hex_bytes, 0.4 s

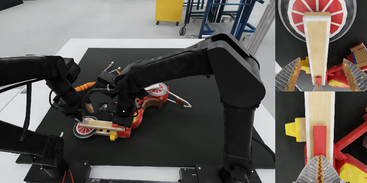R -66 479 358, -17 98 11, 14 -8 99, 0. L -203 455 383, 33 94 2, 13 -6 99, 52. Camera 566, -1 66 76, 100 1 0

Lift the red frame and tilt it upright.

800800800800800800FE58008028047FA8097FF6DD
